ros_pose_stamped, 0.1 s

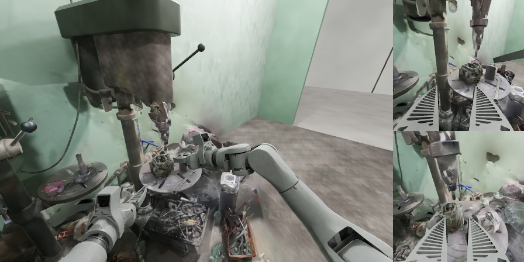R 640 94 127, 66 60 -45, 62 -77 -12, 47. L 476 258 96, 96 5 -28, 6 -100 0, 79. Base. Camera 29 25 546, 91 -1 -42, 0 -100 1
right_pose: {position: {x: 0.6401, y: 0.0936, z: 0.1266}, orientation: {x: -0.814, y: -0.254, z: -0.474, w: 0.221}}
right_gripper: {position: 0.0474}
left_pose: {position: {x: 0.4760, y: 0.2577, z: 0.0963}, orientation: {x: -0.799, y: -0.022, z: -0.601, w: 0.017}}
left_gripper: {position: 0.0793}
base: {forward: 0.0000, left: 0.0000, turn_left: 0.000}

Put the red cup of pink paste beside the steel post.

right_pose: {position: {x: 0.6392, y: 0.0920, z: 0.1223}, orientation: {x: -0.816, y: -0.254, z: -0.471, w: 0.220}}
right_gripper: {position: 0.0483}
left_pose: {position: {x: 0.4760, y: 0.2577, z: 0.0962}, orientation: {x: -0.799, y: -0.022, z: -0.600, w: 0.017}}
left_gripper: {position: 0.0801}
